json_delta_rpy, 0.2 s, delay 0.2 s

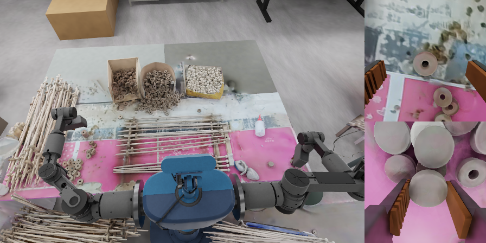R 265 -663 32, -1 0 -100, -89 46 1, 29. L 547 642 104, 32 6 -95, 21 -98 1, 68. Camera -179 25 1212, 55 -3 -84, -6 -100 -1

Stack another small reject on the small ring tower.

{"right": {"position": {"x": 0.0, "y": -0.1, "z": 1.6}, "grip": 0.32}, "left": {"grip": 0.99}}
